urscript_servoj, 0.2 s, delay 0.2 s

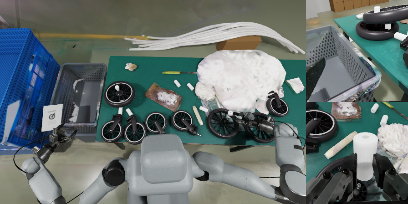R joints -20 -33 -43 89 83 23 -72, 313 -501 189, 57 62 -53, 78 -62 11, 22. L joints 122 -42 -98 -85 -58 3 74, 302 567 147, 83 -49 -27, -51 -86 0, 100. Camera -27 39 1182, 42 -3 -91, -5 -100 0
servoj([-0.3439, -0.5825, -0.7441, 1.5566, 1.4434, 0.4093, -1.2509]) # right
rq_move(198) # right
servoj([2.1211, -0.7341, -1.7049, -1.4921, -1.0084, 0.0483, 1.2958]) # left
rq_move(0) # left

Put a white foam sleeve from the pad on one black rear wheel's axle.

servoj([-0.2764, -0.6145, -0.9168, 1.6010, 1.5723, 0.4620, -1.1898]) # right
rq_move(255) # right
